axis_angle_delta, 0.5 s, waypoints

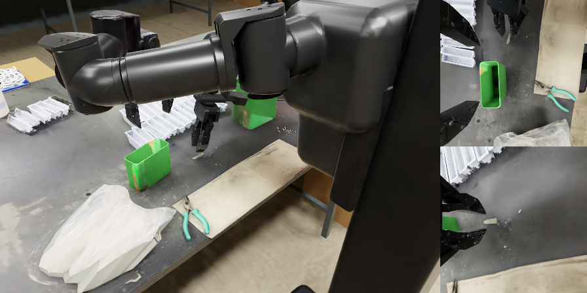R 405 90 49, 9 24 -97, -97 23 -4, 30. L 413 240 192, 0 0 -100, -21 98 0, 103. Camera -404 630 740, 64 -50 -58, -62 -79 0

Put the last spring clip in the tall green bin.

right position: -0.1 -1.0 -2.6; rotation: -0.64 0.67 0.37 0.2; gripper: 2.3
left position: 0.0 0.0 0.0; rotation: 0.52 0.31 0.79 0.1; gripper: 10.3
